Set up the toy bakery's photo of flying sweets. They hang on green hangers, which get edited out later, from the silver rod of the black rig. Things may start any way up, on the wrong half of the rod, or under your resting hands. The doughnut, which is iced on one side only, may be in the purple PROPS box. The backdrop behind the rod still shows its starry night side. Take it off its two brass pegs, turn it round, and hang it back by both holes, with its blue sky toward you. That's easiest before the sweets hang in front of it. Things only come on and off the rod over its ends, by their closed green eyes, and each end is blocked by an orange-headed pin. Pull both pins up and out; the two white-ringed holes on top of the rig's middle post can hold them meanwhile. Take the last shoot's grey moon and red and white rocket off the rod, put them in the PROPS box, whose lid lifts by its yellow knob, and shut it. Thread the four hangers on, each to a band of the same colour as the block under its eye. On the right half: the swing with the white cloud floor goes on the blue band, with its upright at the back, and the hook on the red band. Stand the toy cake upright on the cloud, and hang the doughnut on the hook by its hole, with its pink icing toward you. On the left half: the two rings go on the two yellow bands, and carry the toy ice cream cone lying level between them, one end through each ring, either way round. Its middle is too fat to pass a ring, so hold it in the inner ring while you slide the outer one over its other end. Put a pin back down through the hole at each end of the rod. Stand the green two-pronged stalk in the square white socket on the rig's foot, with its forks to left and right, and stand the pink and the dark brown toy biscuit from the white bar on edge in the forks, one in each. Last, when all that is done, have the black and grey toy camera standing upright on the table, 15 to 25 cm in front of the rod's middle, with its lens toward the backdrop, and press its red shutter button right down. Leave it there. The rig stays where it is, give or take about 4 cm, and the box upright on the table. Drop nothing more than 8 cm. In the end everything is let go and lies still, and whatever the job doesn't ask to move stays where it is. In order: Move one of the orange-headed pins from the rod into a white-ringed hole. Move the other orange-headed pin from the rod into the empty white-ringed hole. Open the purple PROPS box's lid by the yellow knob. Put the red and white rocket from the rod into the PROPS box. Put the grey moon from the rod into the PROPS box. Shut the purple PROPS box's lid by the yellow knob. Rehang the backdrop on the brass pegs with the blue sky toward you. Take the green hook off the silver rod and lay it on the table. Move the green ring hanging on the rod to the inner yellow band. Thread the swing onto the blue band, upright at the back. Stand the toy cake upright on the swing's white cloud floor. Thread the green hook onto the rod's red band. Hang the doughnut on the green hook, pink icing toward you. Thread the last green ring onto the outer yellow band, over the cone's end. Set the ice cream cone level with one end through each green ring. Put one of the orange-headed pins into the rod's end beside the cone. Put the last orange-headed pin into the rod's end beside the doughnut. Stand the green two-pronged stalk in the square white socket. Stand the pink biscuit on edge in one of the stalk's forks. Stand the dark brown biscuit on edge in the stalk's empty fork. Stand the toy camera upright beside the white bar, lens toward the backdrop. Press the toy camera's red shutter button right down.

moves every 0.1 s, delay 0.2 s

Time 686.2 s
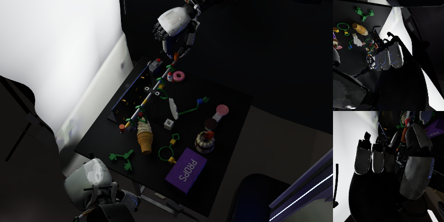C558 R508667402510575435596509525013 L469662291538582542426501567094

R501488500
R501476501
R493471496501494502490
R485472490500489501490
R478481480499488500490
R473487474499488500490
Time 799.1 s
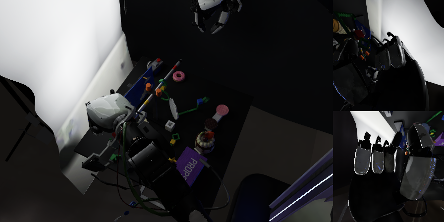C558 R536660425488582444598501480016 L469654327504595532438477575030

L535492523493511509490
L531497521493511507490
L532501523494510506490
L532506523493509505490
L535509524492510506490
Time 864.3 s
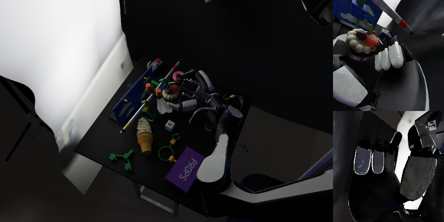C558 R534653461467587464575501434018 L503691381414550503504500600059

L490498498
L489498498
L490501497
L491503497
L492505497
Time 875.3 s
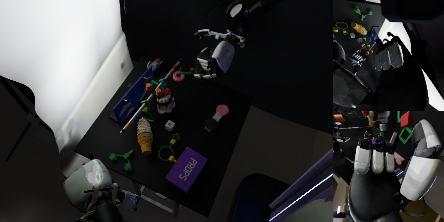C558 R529690405465594497523511597031 L469661290537582543425499566076

R481486522492518501490
R487489519491518499490
R491491516490517499490
R495491514489517499490
R499492511489516498490
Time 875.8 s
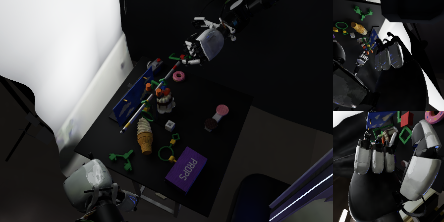C558 R519682415464593494553526581031 L469661290537582543425499566076

R502493507489516498490
R503493505489516498490
R503493502488516498490
R502493500488516498490
R501494498489516498490
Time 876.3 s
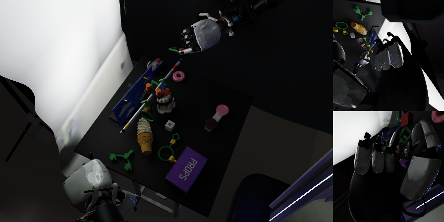C558 R518678419463592485574539556031 L469661290537582543425499566076

R501495497489516497490
R500495494488516497490
R499496493488515497490
R499497492486514496490
R499497491485514495490
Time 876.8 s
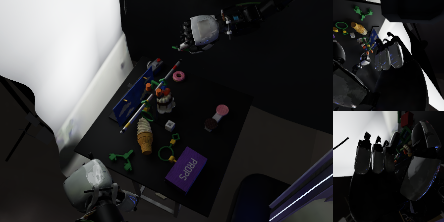C558 R518676418462590478587543525031 L469661290537582543425499566076

R500495491485513496490
R501495489484512496490
R502495490484511496490
R502494490483511497490
R502493491483510497490
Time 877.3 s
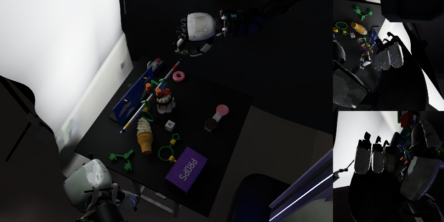C558 R518674414462586465592538494031 L469661290537582543425499566076

R502494491483510497490
R502494491483509497490
R501495491482509497490
R498497492482508497490
R496498492481508497490
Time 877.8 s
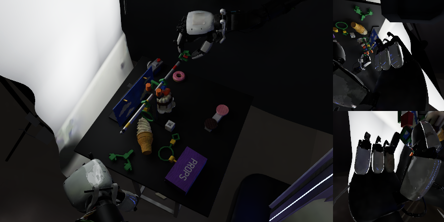C558 R519672410459575448591527468031 L469661290537582543425499566076

R497499495489505498490
R496499496490504498490
R495499495487505498490
R495499495488504498490
R495499496489503498490
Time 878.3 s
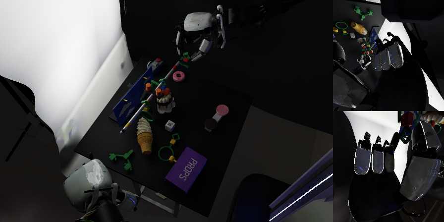C558 R518671406457563436588513453031 L469661290537582543425499566076

R494499496487504498490
R494499497488504498490
R496500498494502499490
R497500499
hold
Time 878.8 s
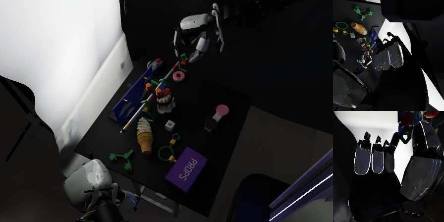C558 R516671404454551427584500446031 L469661290537582543425499566076

hold
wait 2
R498500500500500499490
R497499499501499498490
R494498496
R493499493
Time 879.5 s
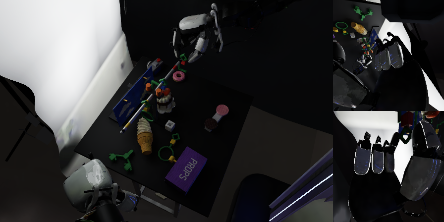C558 R515671404455552428585499447031 L469661290537582543425499566076

R493500489
R493501486
R493500486
R494501486
R494501487
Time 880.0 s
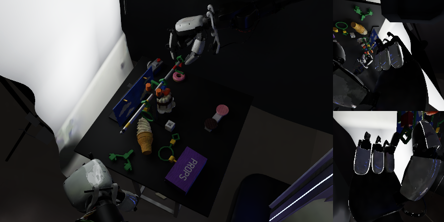C558 R512671401455552427585498447031 L469661290537582543425499566076

R493501488
R496501492
R496501492
R496501493
R496500492
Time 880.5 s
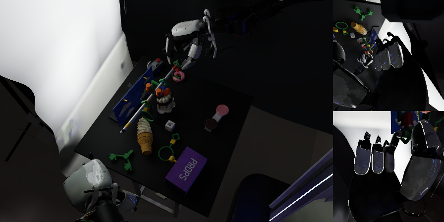C558 R509671396456552427585498447031 L469661290537582543425499566076

R496501492
R496501492
R496501492
R498501494
R499501497
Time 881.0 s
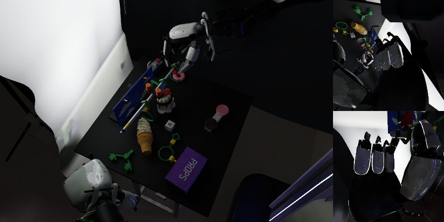C558 R507671393455552427585498447031 L469661290537582543425499566076

hold
hold
hold
hold
R501500500501500499524
R500500500500500499524
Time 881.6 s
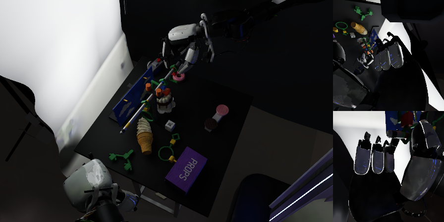C558 R507671392456552427585498447031 L469661290537582543425499566076

R500499499499500500517
R500500500500499500511
R501501501501500500507
R500500501500500500505
R500500501500500500505
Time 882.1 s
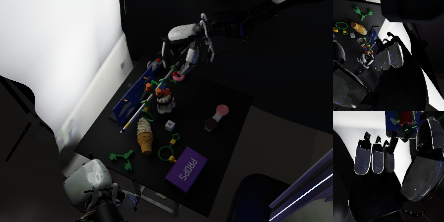C558 R507671392456552427585498447044 L469661290537582543425499566076

hold
R504490506
R507479511
R509474518501502502500
R511477521502502502500
R514497524505502500510
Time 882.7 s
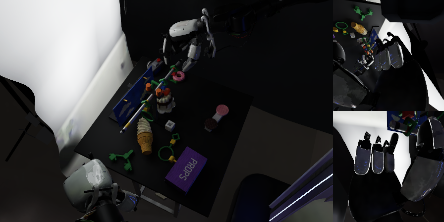C558 R508668393458554427586498449045 L469661290537582543425499566076

R514513526505503499510
R517524528508501497508
R512517519506500497506
R505521513506500497512
R499529510506499496511
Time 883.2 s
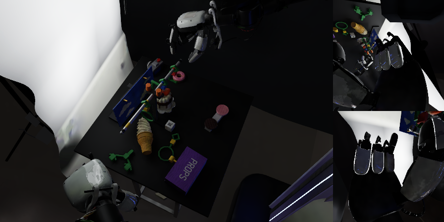C558 R514669405456560433584502446051 L469661290537582543425499566076

R498538510508498494509
R497538511506497495511
R498537512507496495510
R499535514507496495508
R498523508504498497506
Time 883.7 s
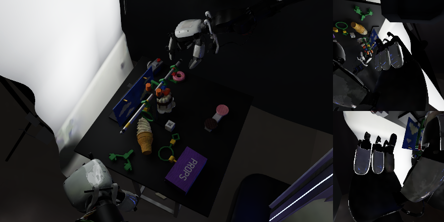C558 R514683410461568438586502448060 L469661290537582543425499566076

R499519508504498497505
R499517507503498498500
R500517508502498498500
R500514507502498498500
R500512506502498498500
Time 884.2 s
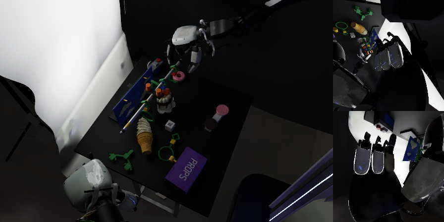C558 R514693414465573441587502451064 L469661290537582543425499566076

R500509505
R500509504502499498500
R500508504502499498500
R500508502
R501508502501499499500
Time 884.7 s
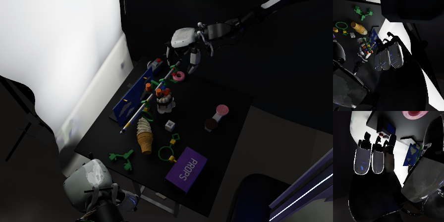C558 R514697417468576443588501453064 L469661290537582543425499566076

R501505502
R500502500
hold
hold
R499508498
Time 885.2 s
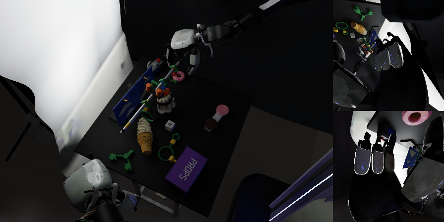C558 R514699418470577443589501454064 L469661290537582543425499566076

R498514497500499500500
R499516495
R499514496
R499512497
R499510499
R499509499
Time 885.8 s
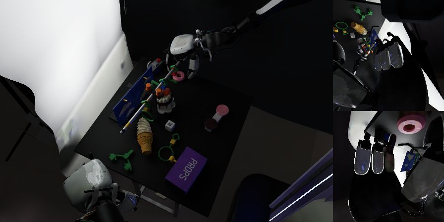C558 R513705416471577443589500454064 L469661290537582543425499566076

R499509499
R499508499
R500506499500500499490
R500504499500500499490
R500502499500500500460
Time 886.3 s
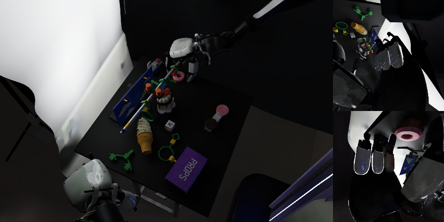C558 R513708416471577443589500454064 L469661290537582543425499566076

R500501500500500500460
R501501500500499500460
R501501500500500500460
R500501500500500500460
R500501500
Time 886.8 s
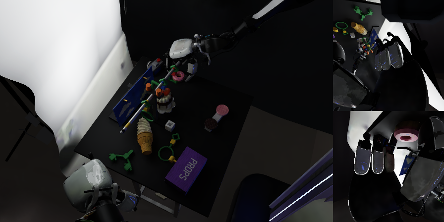C558 R513709416471577443589500455049 L469661290537582543425499566076

hold
hold
hold
hold
R500488499
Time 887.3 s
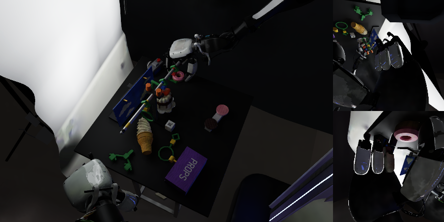C558 R513709416470576442589500454049 L469661290537582543425499566076

R500475499
R501474501504498502490
R499477503508496505490
R503486503513493505490
R505492503515492505490
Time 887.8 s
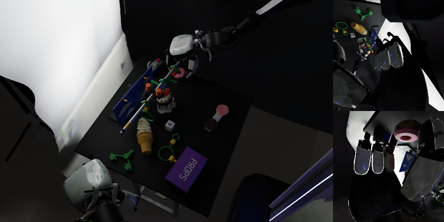C558 R513703416472579446590503457049 L469661290537582543425499566076

R507495504515491506490
R509496506516491506490
R512496508516492507490
R513495508516492508490
R515495505515491509490
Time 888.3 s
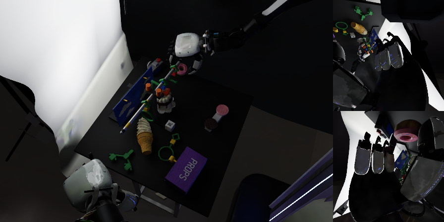C558 R515701418471588462594519472049 L469661290537582543425499566076

R514494502514491509490
R512494494514490509490
R509494488513490510490
R506493481512490511490
R505493478512490511490
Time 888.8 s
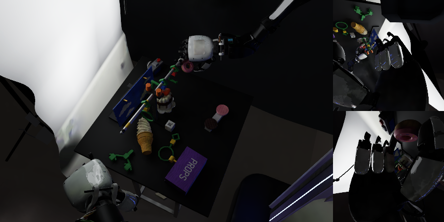C558 R522699420463591481593537495049 L469661290537582543425499566076

R504492472511491511490
R503492470511491511490
R504491466510492512490
R505492465510492512490
R505492463510492512490
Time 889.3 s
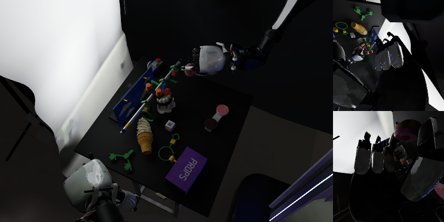C558 R524694410446584498582553523049 L469661290537582543425499566076

R505493463510492513490
R502493466509492513490
R499495469509491513490
R492495476509492513490
R488496483508494512490
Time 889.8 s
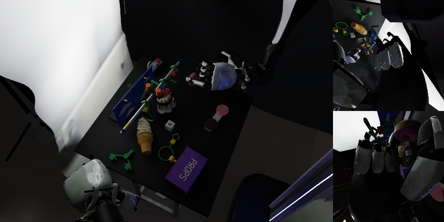C558 R526690395431572505567561543049 L469661290537582543425499566076

R488497487506496509490
R488497492504497507490
R488497494504497506490
R489497497504498505490
R491497498503499504490
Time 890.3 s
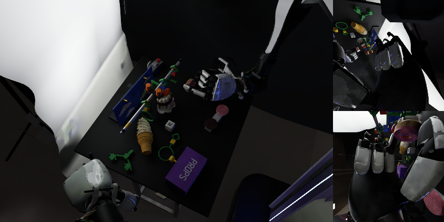C558 R522689387419558507550564558049 L469661290537582543425499566076

R491497497503499504490
R491497497503498504490
R491497497503498504490
R494498499502499503490
R496498499
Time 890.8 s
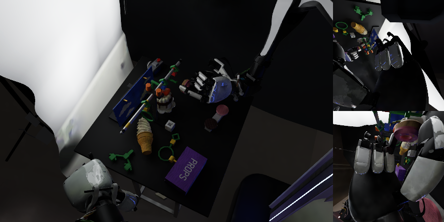C558 R518689386415552508545563563049 L469661290537582543425499566076

R498498499
R499497500
R499497500
R499497500
R499498500
hold
